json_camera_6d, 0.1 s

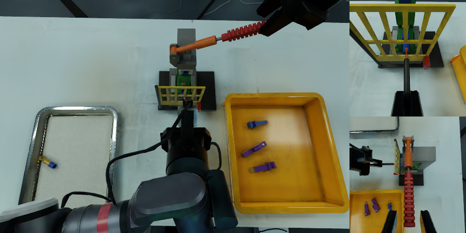R 162 -171 334, -42 26 87, 1 -96 29, 31. L 28 29 523, 1 -52 86, 100 0 -1, 9. Camera 612, 1 -29 -96
{"right": {"position": [0.162, -0.171, 0.334], "rotation": [-0.909, -0.129, -0.397, 0.009, -0.957, 0.290], "gripper": 0.031}, "left": {"position": [0.028, 0.029, 0.523], "rotation": [0.000, -0.857, -0.515, 1.000, 0.004, -0.006], "gripper": 0.009}}

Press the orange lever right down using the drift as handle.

{"right": {"position": [0.160, -0.169, 0.341], "rotation": [-0.910, -0.128, -0.395, 0.008, -0.956, 0.293], "gripper": 0.032}, "left": {"position": [0.027, 0.021, 0.525], "rotation": [0.002, -0.859, -0.511, 1.000, 0.001, 0.003], "gripper": 0.000}}
